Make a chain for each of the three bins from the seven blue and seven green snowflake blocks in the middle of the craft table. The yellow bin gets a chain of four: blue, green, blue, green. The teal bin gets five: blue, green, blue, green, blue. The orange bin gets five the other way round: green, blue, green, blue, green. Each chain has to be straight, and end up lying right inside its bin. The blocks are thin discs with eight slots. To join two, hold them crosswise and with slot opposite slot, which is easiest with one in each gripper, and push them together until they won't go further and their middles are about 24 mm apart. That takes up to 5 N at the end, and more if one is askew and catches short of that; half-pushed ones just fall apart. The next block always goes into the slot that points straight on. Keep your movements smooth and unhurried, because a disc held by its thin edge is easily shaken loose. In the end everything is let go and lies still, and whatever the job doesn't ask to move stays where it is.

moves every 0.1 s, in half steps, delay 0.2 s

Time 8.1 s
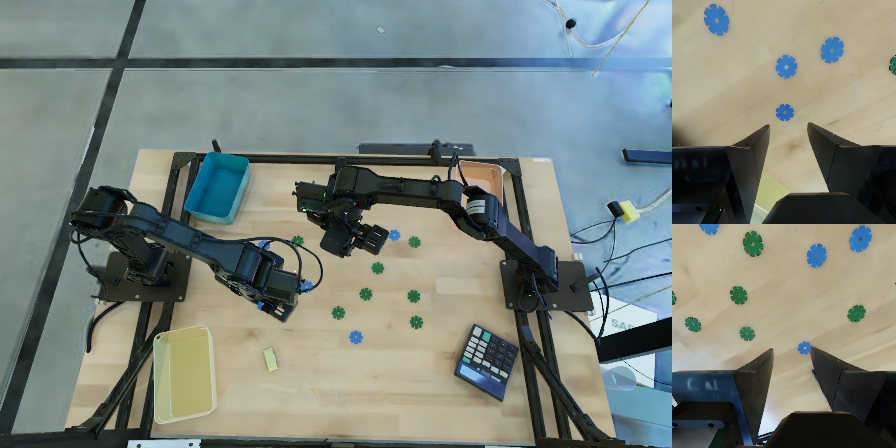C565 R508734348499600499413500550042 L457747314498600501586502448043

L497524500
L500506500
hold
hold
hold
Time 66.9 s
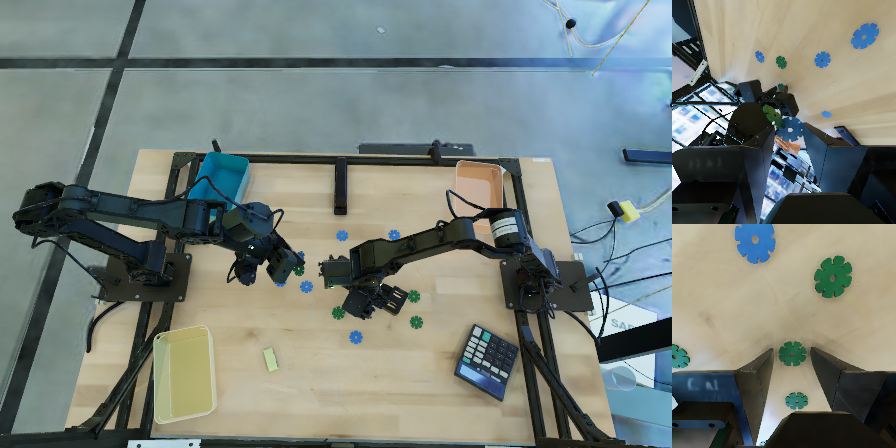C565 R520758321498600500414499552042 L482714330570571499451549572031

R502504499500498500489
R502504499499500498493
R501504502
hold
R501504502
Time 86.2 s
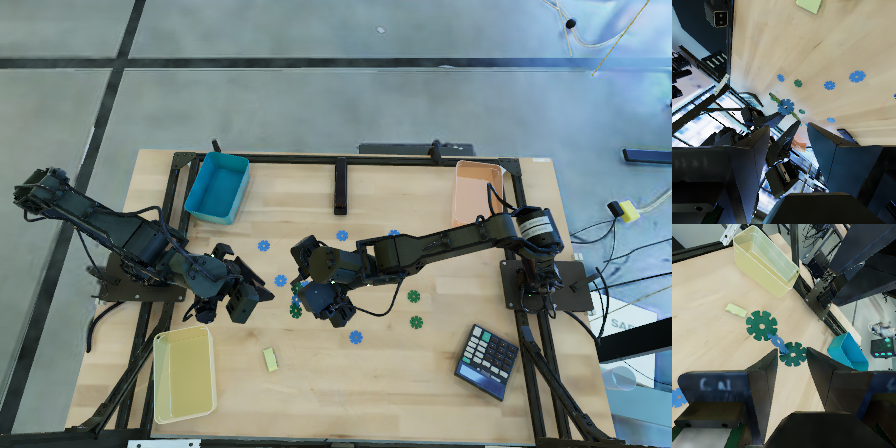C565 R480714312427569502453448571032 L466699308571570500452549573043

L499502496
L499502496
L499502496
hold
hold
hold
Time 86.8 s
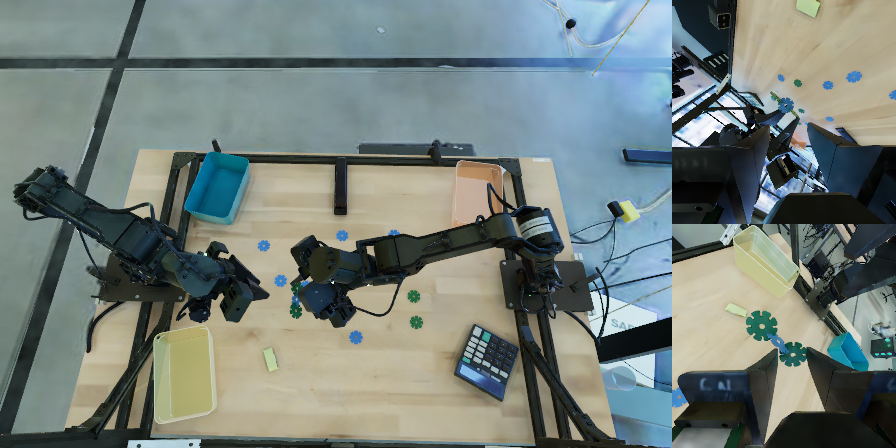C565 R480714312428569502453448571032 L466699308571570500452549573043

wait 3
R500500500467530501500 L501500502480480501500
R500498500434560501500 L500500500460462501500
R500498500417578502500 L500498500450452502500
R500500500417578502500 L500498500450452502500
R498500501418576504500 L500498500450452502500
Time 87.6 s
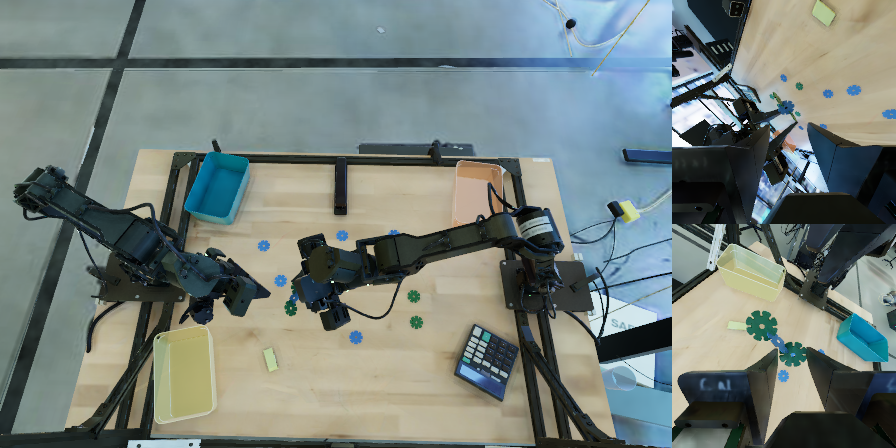C565 R480713312428569503483478596032 L466699308571571499439562549043

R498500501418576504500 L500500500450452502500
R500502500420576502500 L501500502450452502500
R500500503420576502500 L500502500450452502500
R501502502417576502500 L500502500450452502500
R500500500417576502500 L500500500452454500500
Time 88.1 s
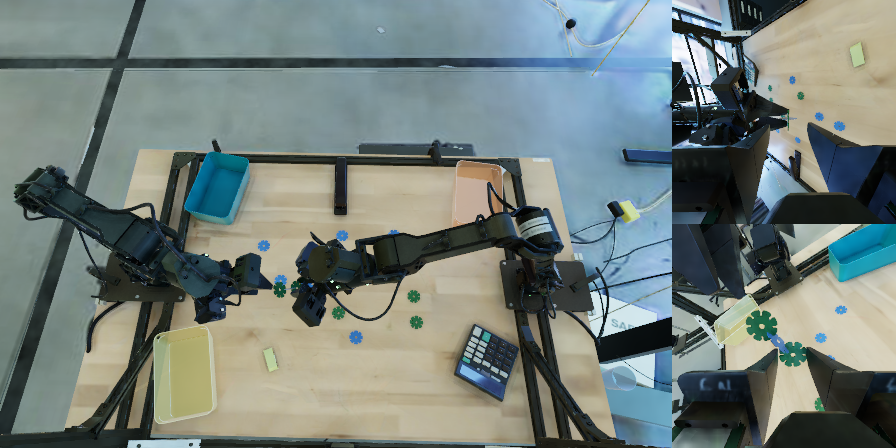C565 R480713314429570505547543577032 L466699308571571499429570491043

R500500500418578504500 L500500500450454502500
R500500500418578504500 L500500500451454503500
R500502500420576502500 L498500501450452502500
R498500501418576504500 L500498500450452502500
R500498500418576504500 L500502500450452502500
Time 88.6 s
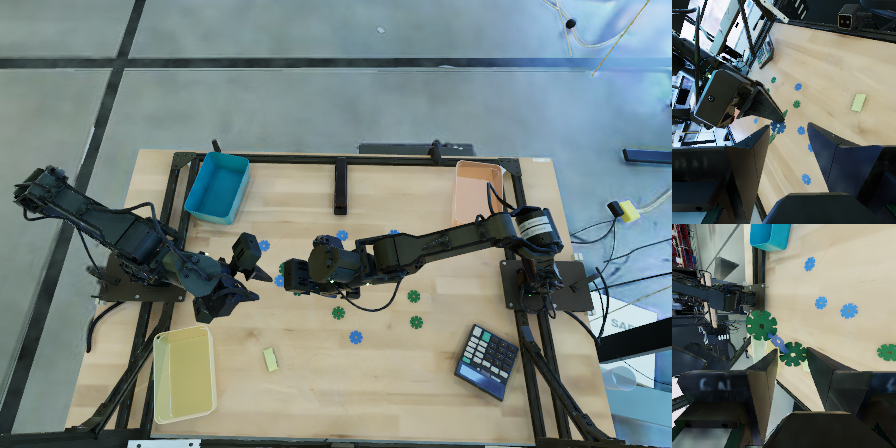C565 R480714314431572504571569489032 L466698308570571499445554437043

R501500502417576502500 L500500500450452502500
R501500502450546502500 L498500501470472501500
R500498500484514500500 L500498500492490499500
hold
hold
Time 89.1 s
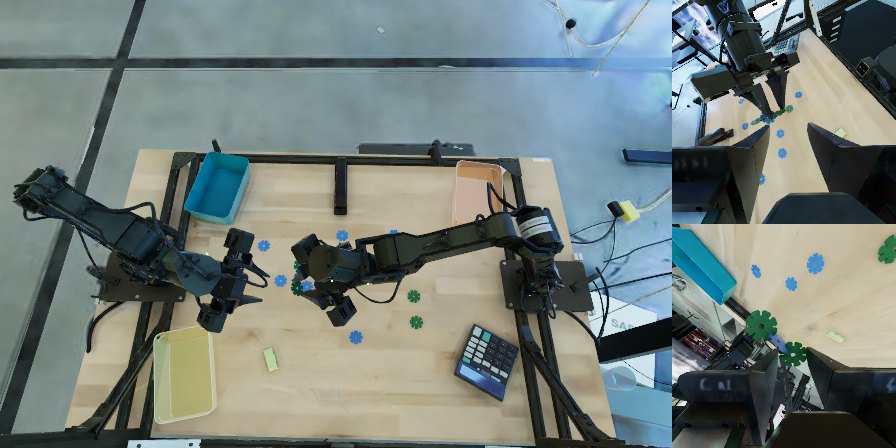C565 R481715314431572503549549428032 L466698308571571499468531410043

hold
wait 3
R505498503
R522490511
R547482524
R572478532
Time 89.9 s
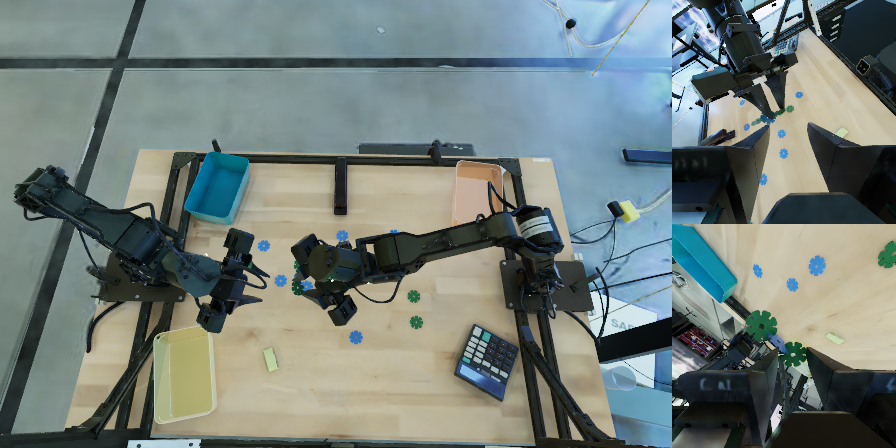C565 R483714315432573503550549429032 L466698308571571499468531410043

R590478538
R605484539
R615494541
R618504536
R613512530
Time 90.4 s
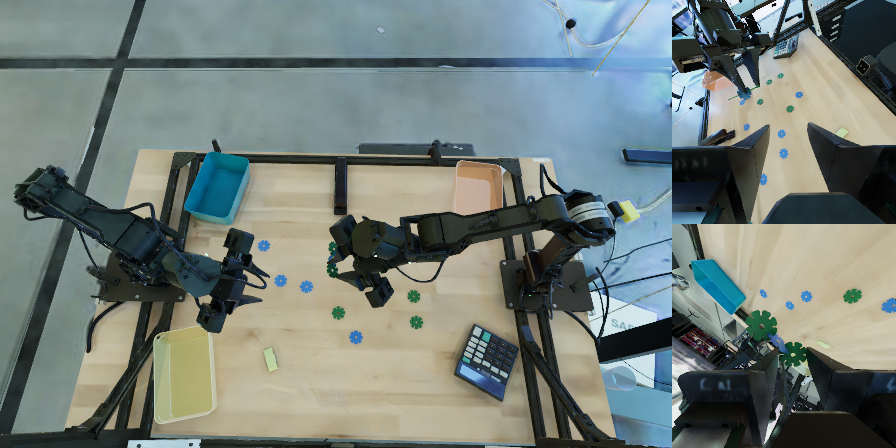C565 R506709324431573503549549428032 L466698308571571499468531410043

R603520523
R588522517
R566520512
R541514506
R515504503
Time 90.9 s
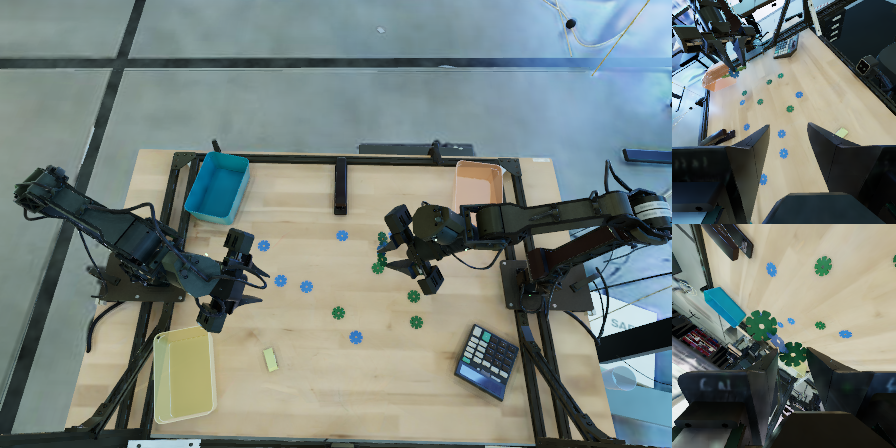C565 R530713330431572503549549428032 L466698308571571499468531410043

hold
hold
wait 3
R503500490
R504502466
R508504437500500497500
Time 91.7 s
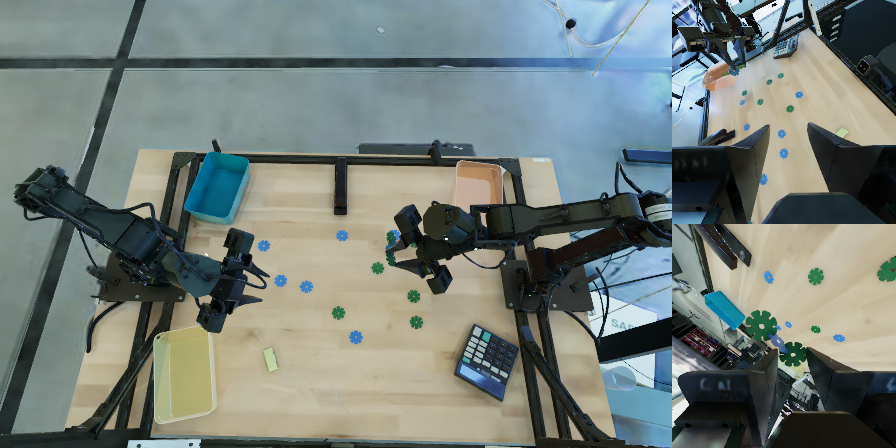C565 R532714330431572502550550429032 L466698308571571499468531410043

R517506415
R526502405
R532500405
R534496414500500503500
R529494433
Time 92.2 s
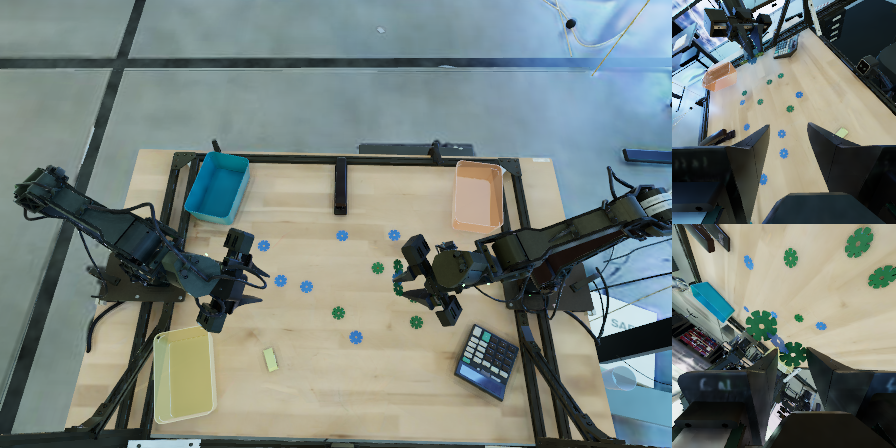C565 R537714309432573503550550429032 L466698308571571499468531410043

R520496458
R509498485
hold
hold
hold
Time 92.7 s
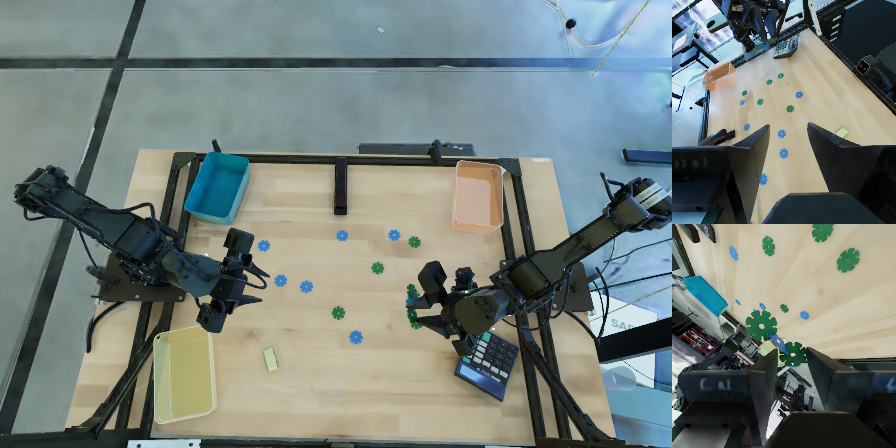C565 R541714300431572503549550429032 L466698308571571499468531410043

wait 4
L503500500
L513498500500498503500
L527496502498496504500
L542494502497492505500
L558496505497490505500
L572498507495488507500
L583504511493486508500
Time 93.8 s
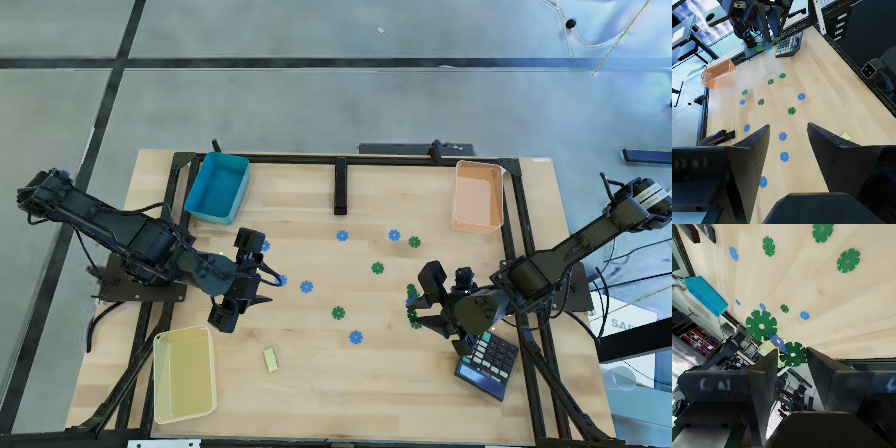C565 R541714300431572503549550429032 L474698309568573502472529408043

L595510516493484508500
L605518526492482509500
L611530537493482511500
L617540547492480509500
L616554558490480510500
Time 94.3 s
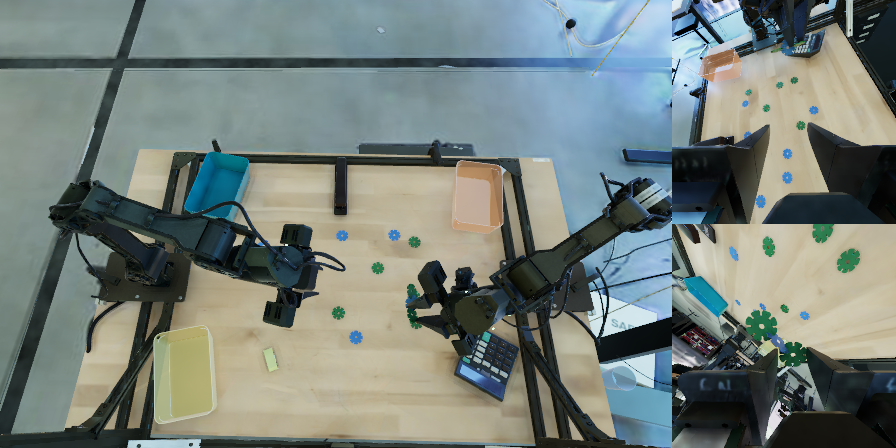C565 R541714300431572503549550429032 L499702314561579507484521404043

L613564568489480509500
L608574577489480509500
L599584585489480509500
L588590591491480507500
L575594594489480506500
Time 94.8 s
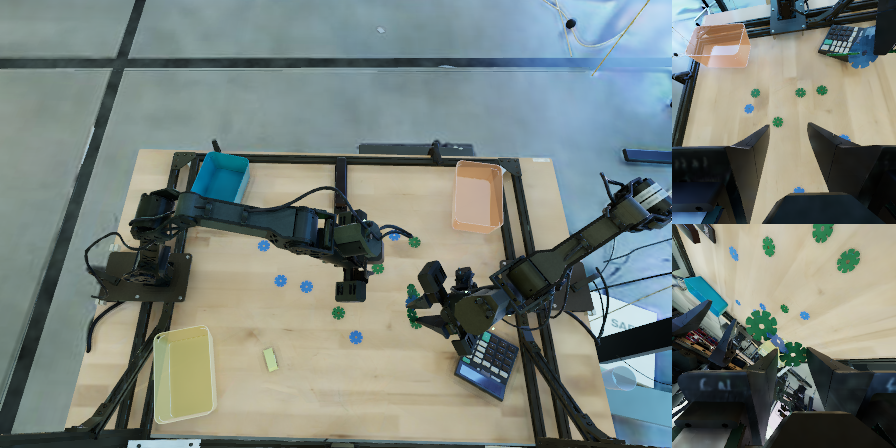C565 R541714300431572503549550429032 L526720332553584510500512401043

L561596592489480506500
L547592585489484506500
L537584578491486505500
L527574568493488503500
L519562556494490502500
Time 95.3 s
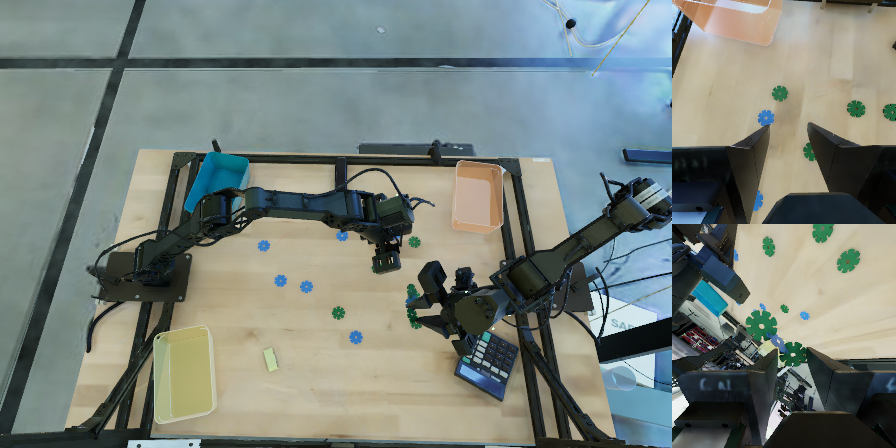C565 R541714300431572503549550429032 L539744355546588511516504401043

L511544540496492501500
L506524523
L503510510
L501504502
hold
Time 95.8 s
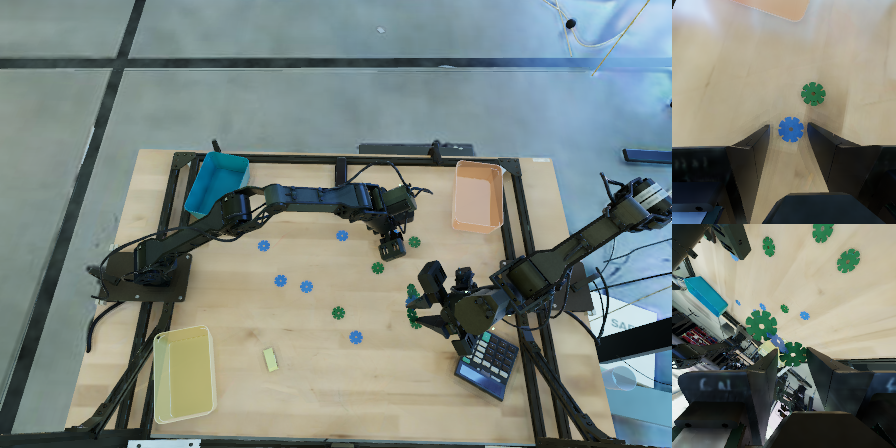C565 R541714300431572503549550429032 L541755364544589511522501402043

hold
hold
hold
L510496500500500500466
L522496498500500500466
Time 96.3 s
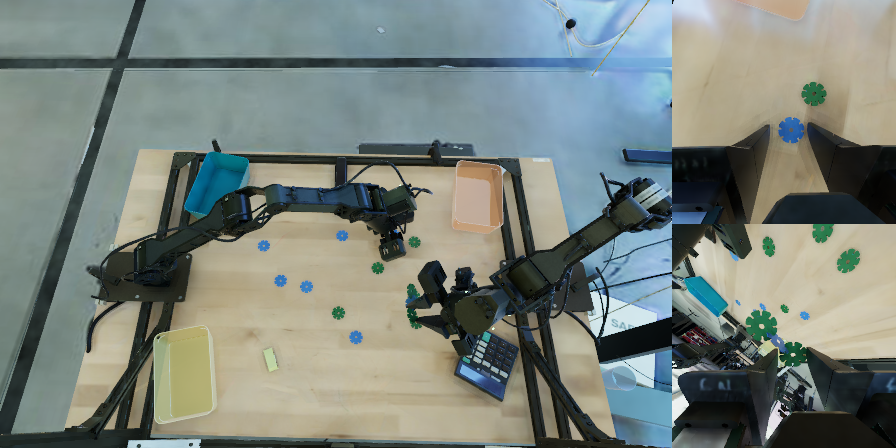C565 R541714300431572503549550429032 L541755363544589511522501402043

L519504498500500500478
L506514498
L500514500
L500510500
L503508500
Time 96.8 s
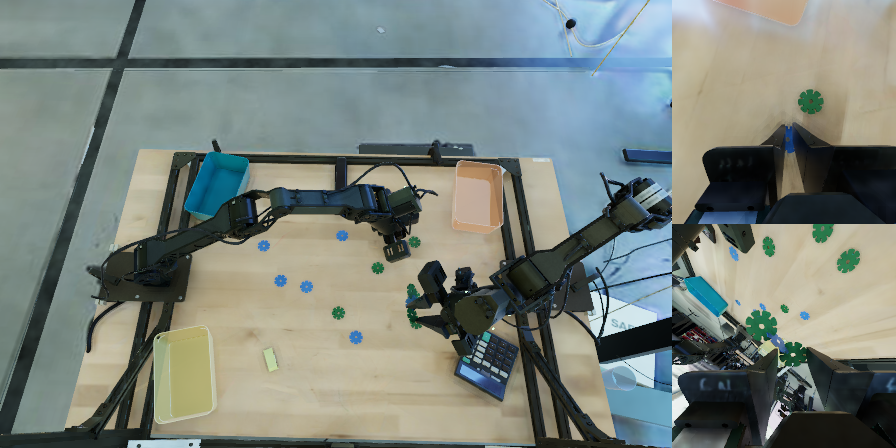C565 R541714300431572503549550429032 L544756363544589510521501402007

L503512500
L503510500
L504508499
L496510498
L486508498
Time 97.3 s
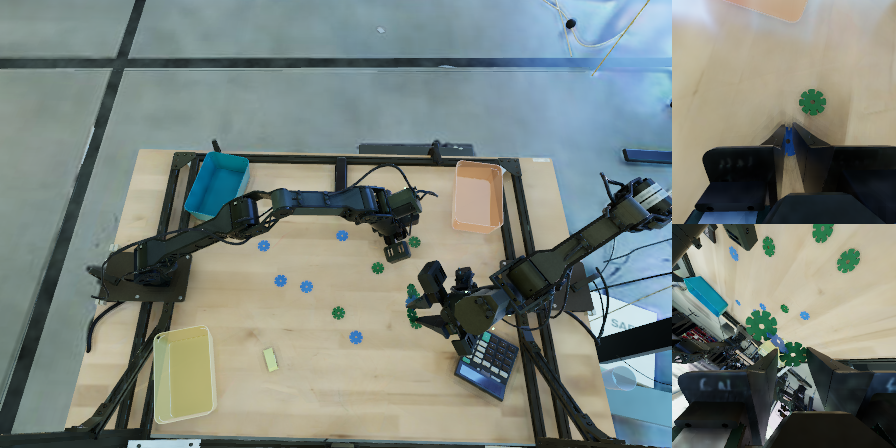C565 R541714300431572503549550429032 L545757363545589510521501402007

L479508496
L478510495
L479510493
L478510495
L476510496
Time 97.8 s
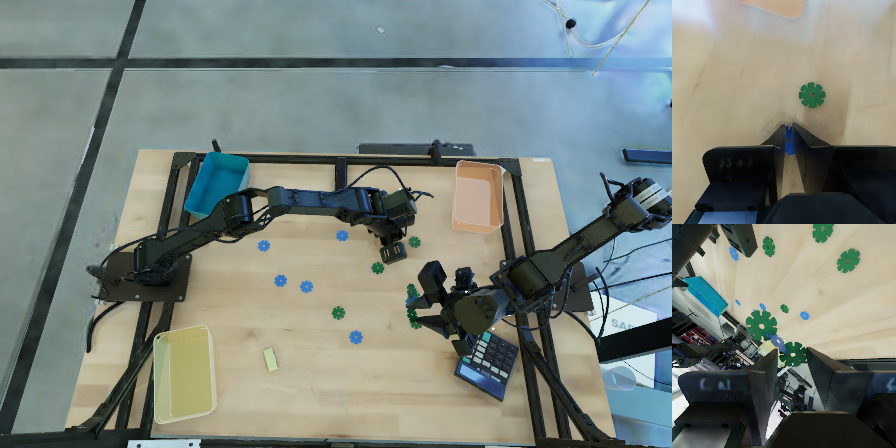C565 R541714300431572503549550429032 L542757362546588511521501402007

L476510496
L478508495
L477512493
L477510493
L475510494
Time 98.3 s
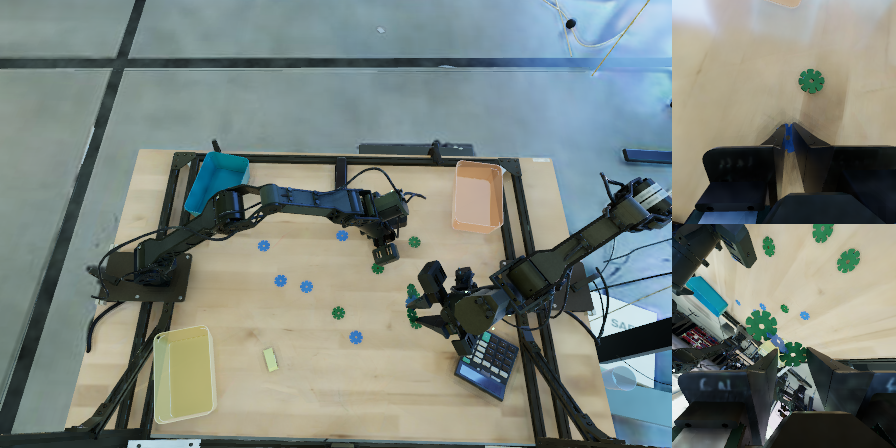C565 R541714300431572503549550429032 L537757361546588511521501402007

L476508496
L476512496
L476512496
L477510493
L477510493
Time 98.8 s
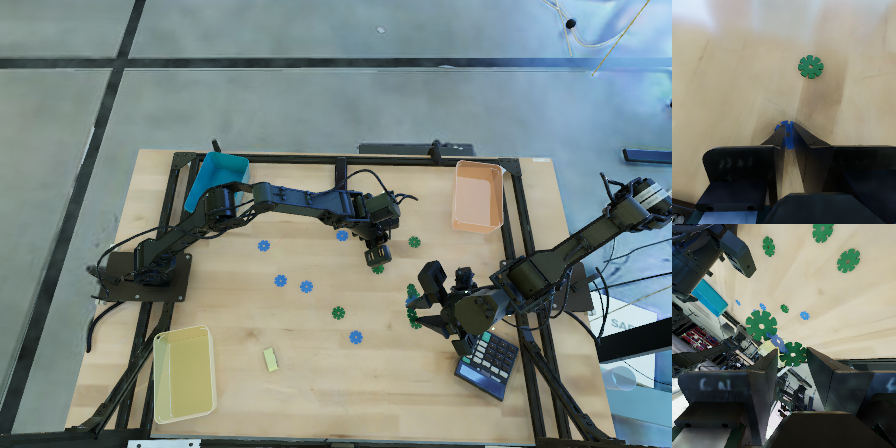C565 R541714300431572503549550429032 L532757360546588511521501402007

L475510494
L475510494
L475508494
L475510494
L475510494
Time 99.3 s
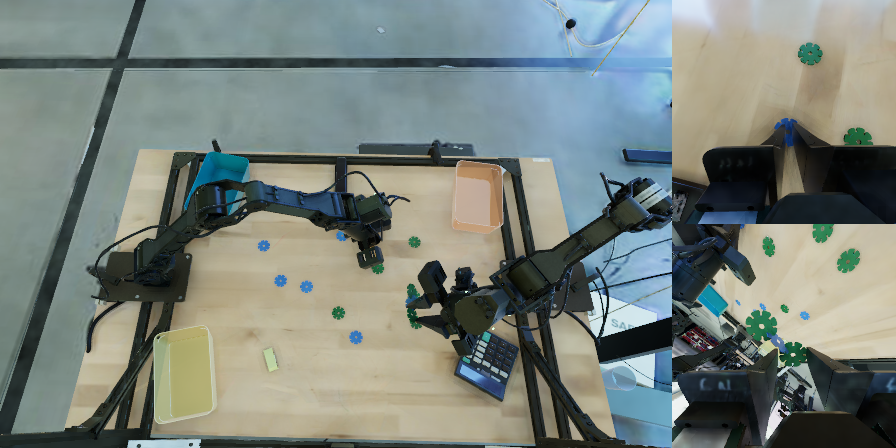C565 R541714300431572503549550429032 L527757359546588511521501402007

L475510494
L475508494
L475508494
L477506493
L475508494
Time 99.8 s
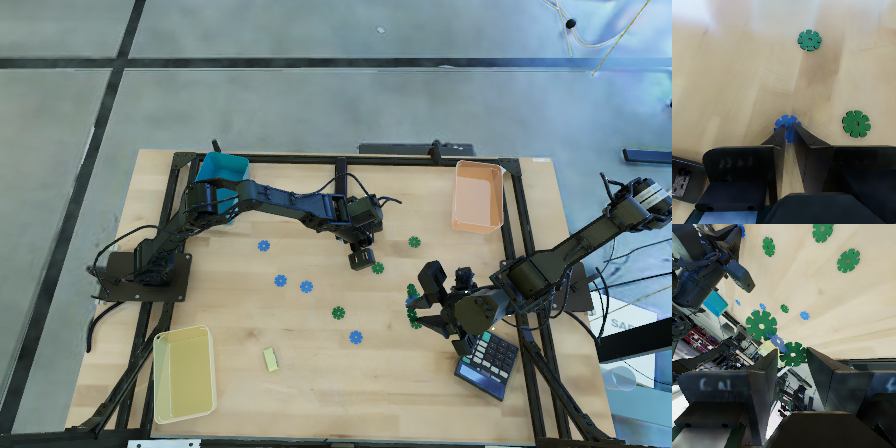C565 R541714300431572503549550429032 L522757358546588511521501402007

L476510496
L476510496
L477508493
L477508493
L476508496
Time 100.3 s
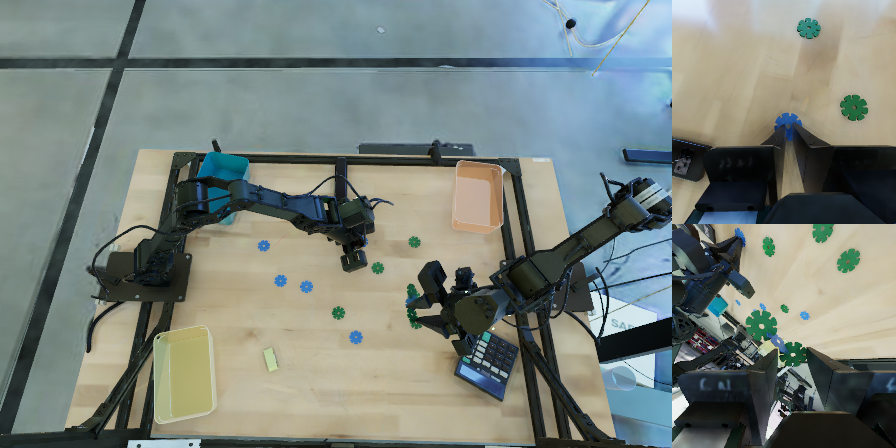C565 R541714300431572503549550429032 L518757357546588511521501402007

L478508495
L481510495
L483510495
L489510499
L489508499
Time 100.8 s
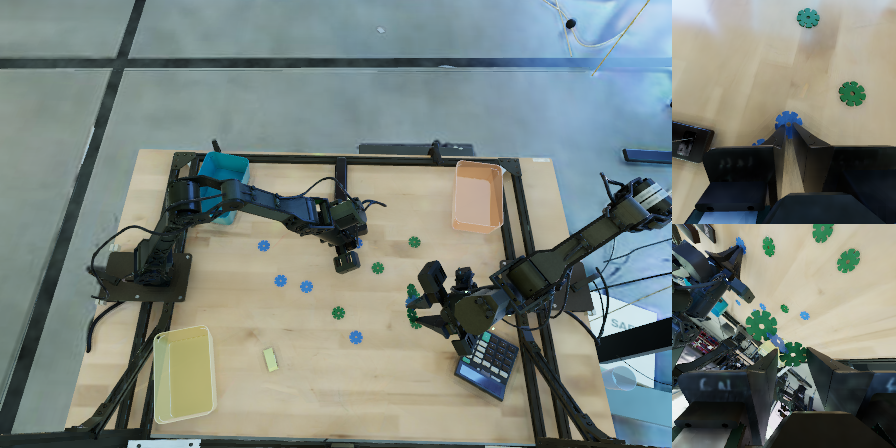C565 R541714300431572503549550429032 L514757356547588511521501402007

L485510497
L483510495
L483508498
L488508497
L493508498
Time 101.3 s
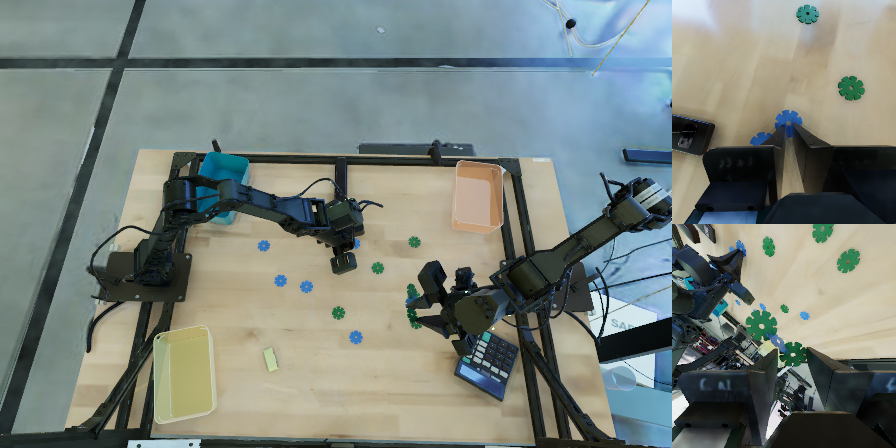C565 R541714300431572503549550429032 L512757356547588511521501402007

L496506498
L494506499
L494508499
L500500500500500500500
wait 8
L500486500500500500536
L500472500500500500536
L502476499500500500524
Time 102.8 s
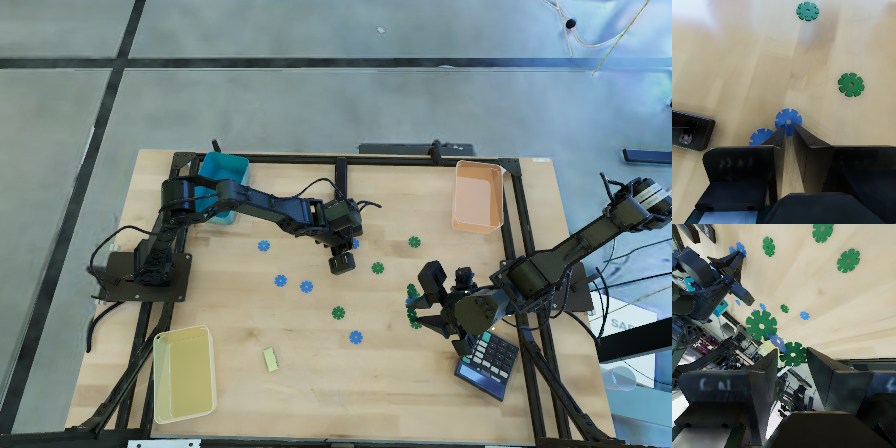C565 R541714300431572503549550429032 L511757356546588511521501402018

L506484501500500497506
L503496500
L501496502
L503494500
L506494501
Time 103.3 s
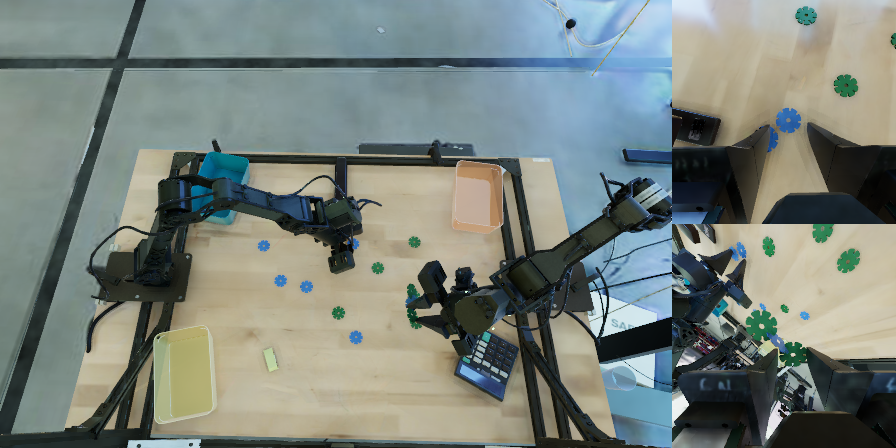C565 R541714300431572503549550429032 L511755355545589510521501402042

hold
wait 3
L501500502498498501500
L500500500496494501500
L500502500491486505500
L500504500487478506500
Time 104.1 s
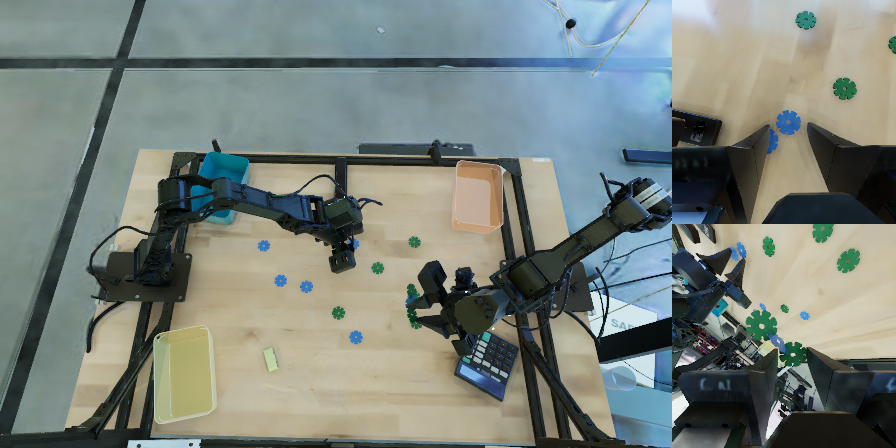C565 R541714300431572503549550429032 L511754355546588511523500403042

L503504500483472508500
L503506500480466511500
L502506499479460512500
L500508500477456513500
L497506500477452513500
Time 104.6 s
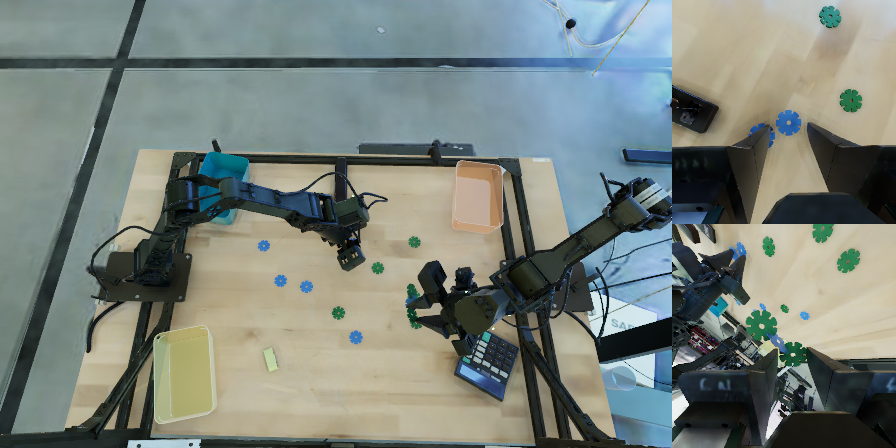C565 R541714300431572503549550429032 L512755356536593508548489413042

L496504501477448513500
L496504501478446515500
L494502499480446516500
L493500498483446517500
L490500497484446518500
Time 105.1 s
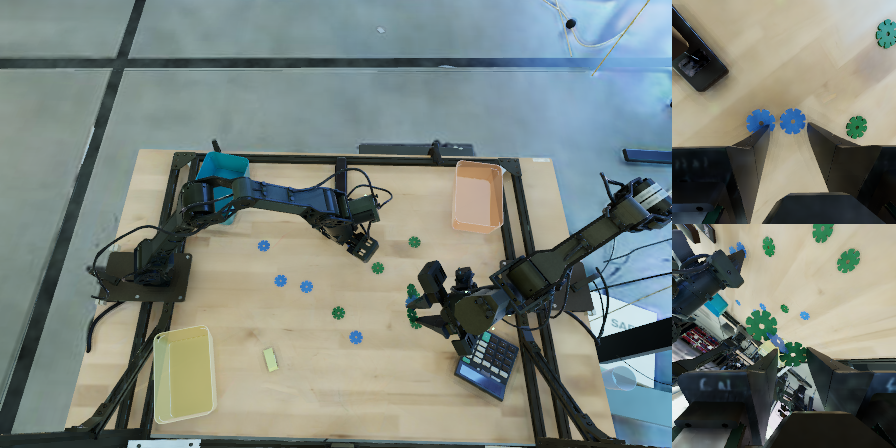C565 R541714300431572503549550429032 L511756356522597505582485445042

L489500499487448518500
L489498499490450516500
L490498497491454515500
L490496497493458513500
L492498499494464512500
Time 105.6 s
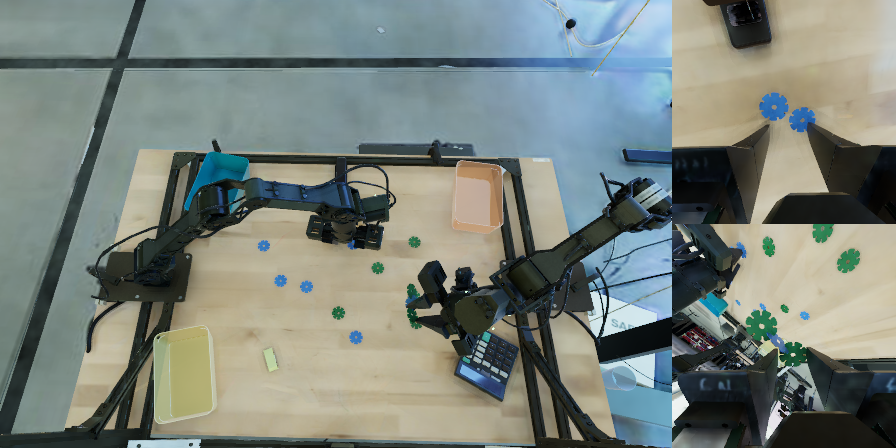C565 R541714300431572503549550429032 L508756355506600502599494487042

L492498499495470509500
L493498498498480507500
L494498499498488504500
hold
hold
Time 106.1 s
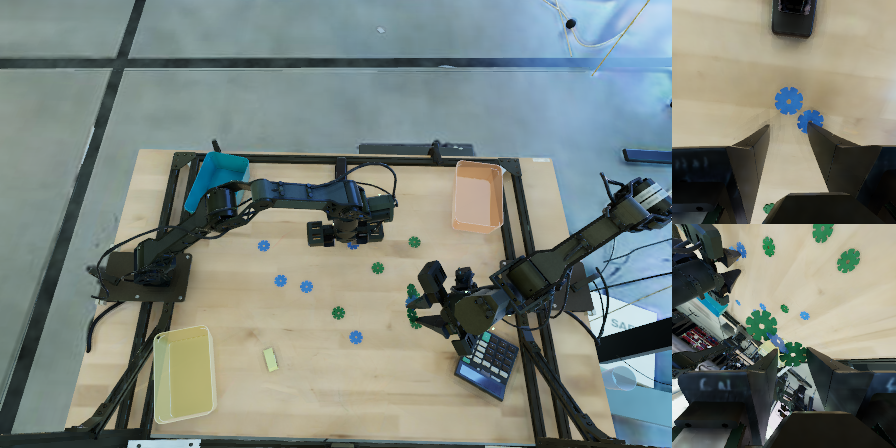C565 R541714300431572503549550429032 L507755355499600500600501510042

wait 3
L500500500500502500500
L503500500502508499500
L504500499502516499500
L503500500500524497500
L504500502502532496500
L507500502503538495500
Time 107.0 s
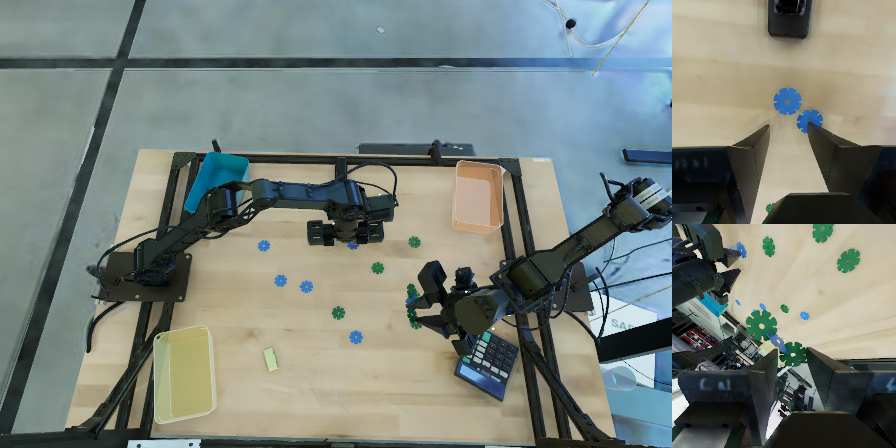C565 R541714300431572503549550429032 L507755355499600500600501501042

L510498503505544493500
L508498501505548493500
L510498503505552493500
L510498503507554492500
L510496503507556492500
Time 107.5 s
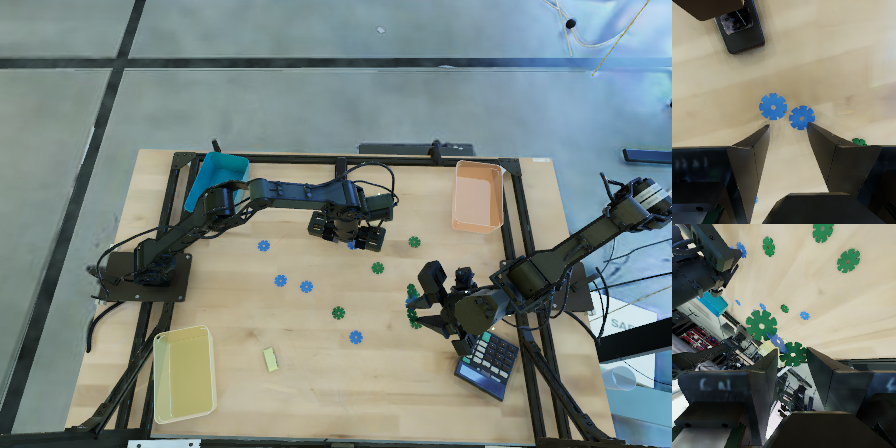C565 R541714300431572503549550429032 L509755355505600501593496463042

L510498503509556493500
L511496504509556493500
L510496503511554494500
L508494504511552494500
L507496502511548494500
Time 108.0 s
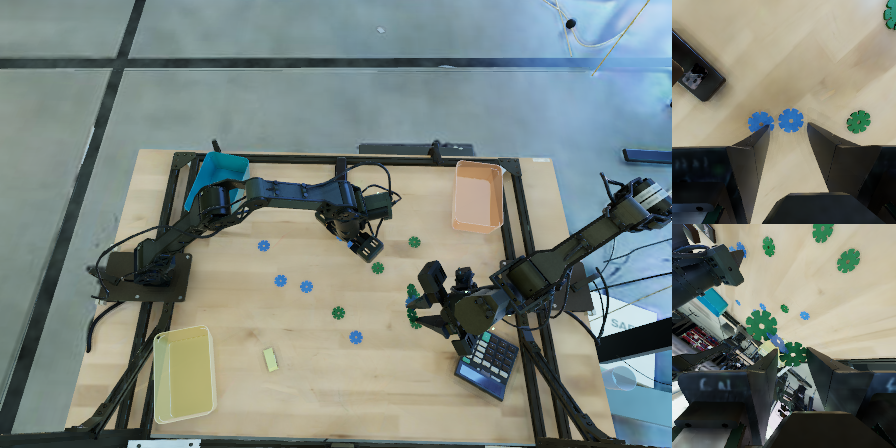C565 R541714300431572503549550429032 L512754356513599503564494423042

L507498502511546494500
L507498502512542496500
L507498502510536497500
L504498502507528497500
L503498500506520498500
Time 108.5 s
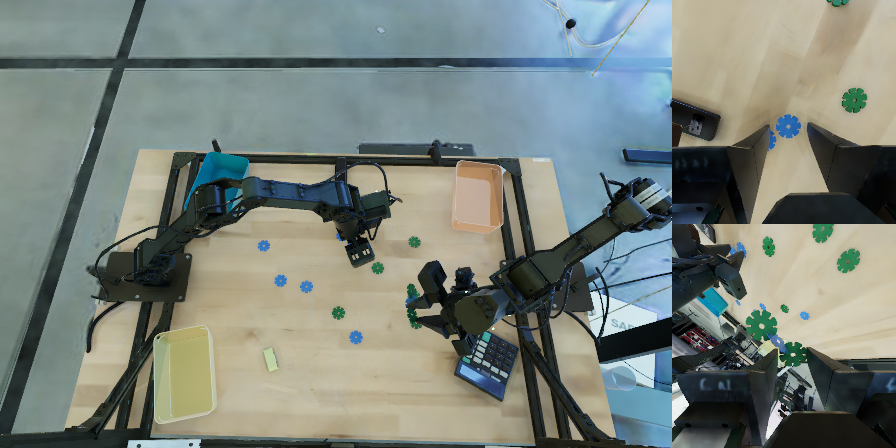C565 R541714300431572503549550429032 L514754356518598504530499405042

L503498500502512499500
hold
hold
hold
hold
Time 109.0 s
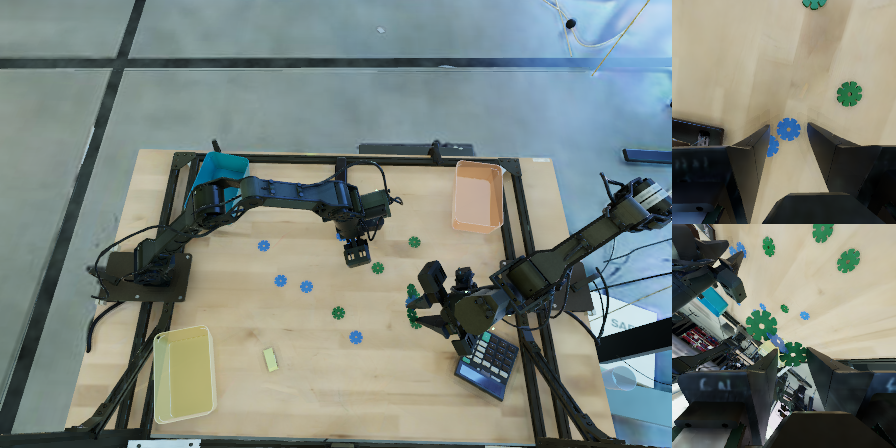C565 R541714300431572503549550429032 L515753356520598504521500402042

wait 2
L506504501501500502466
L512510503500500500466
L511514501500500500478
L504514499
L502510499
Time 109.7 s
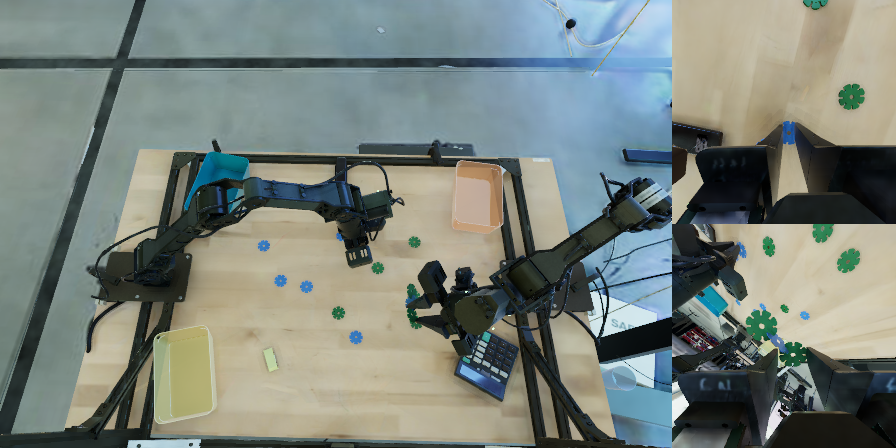C565 R541714300431572503549550429032 L516755357520598504521500402007

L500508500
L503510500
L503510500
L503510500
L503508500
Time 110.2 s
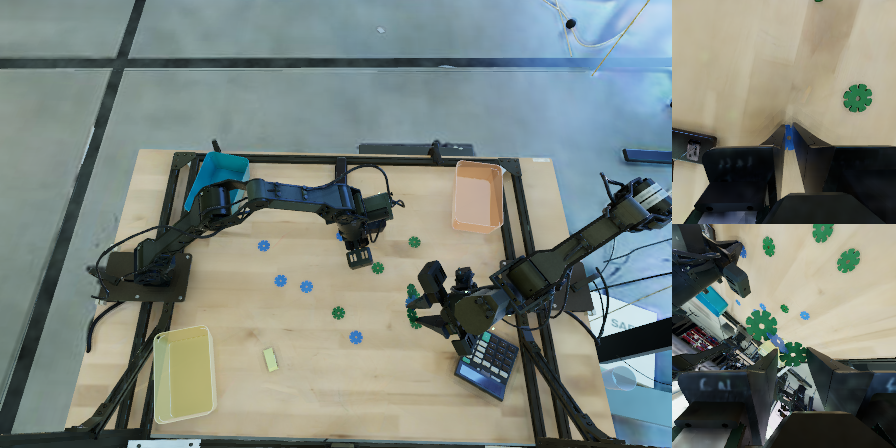C565 R541714300431572503549550429032 L516757357519598504521500402007

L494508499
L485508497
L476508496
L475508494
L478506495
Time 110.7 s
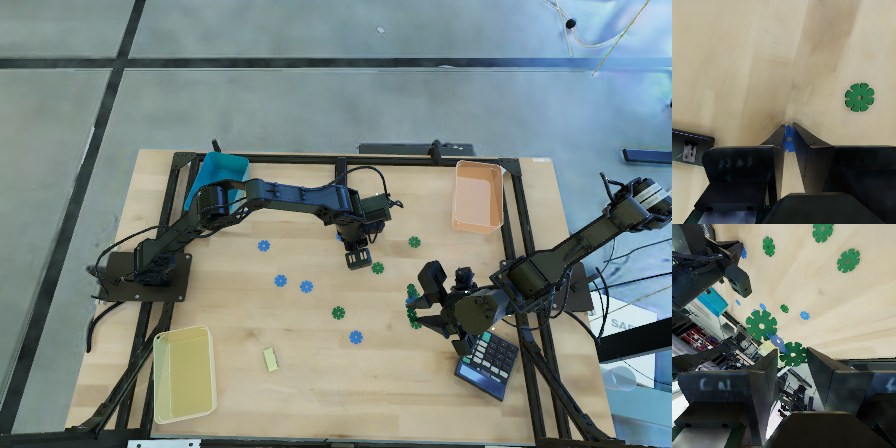C565 R541714300431572503549550429032 L515757356521598505521500402007

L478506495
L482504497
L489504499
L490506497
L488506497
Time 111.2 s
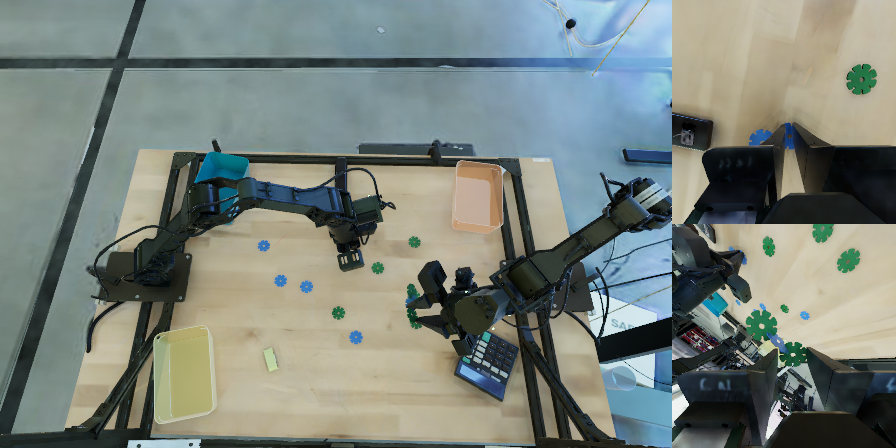C565 R541714300431572503549550429032 L511757355521598504521500402007

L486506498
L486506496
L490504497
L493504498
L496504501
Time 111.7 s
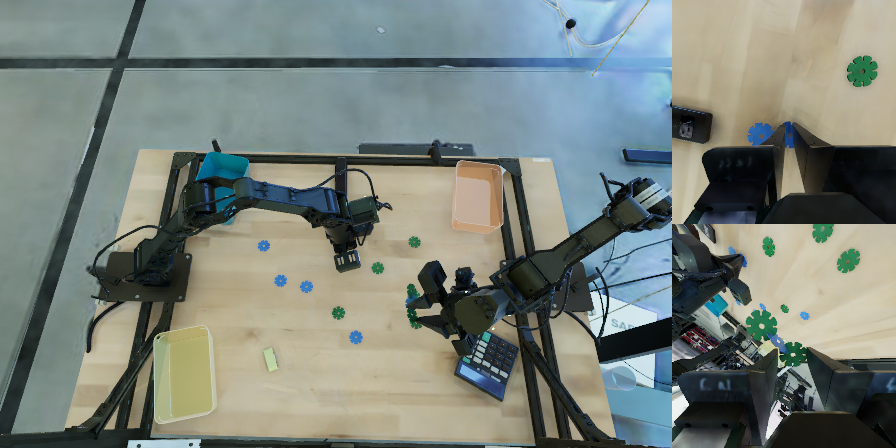C565 R541714300431572503549550429032 L509757355521598505521500402007

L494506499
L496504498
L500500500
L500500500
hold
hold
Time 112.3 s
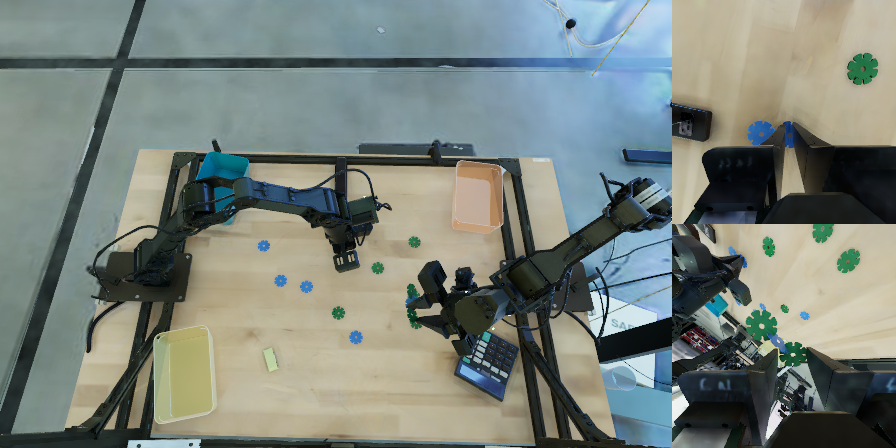C565 R541714300431572503549550429032 L508757355520598504521500402007

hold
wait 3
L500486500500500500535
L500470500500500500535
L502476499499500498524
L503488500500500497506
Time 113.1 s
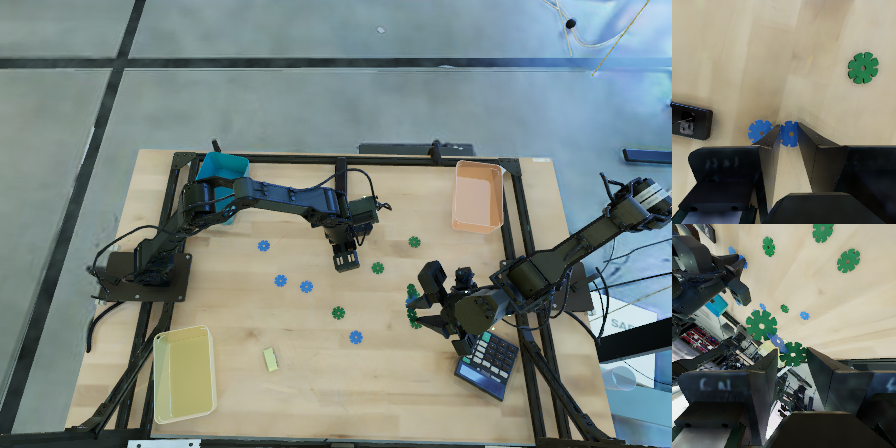C565 R541714300431572503549550429032 L508756355519598504521500402036

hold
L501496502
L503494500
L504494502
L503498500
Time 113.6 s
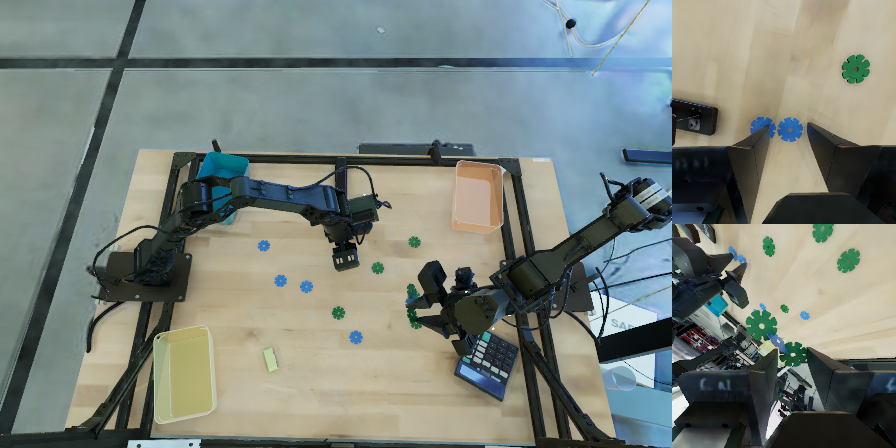C565 R541714300431572503549550429032 L508755355520598504521500402042

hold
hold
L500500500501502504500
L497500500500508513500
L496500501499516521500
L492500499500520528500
